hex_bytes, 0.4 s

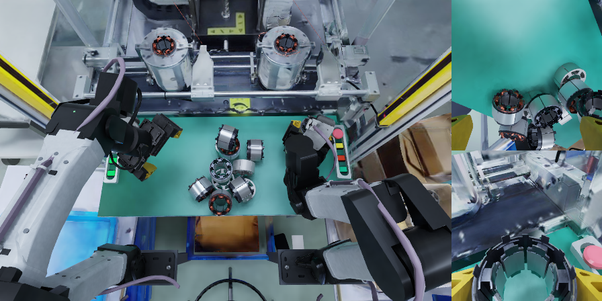R 219 664 297, 37 38 85, 91 4 -41, 60. L -152 587 211, 30 94 16, 60 -32 74, 85. Camera 944, -1 94 34, 100 1 0

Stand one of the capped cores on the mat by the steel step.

7D581E8807FE85F7F1CA566FA677E376773F67A171
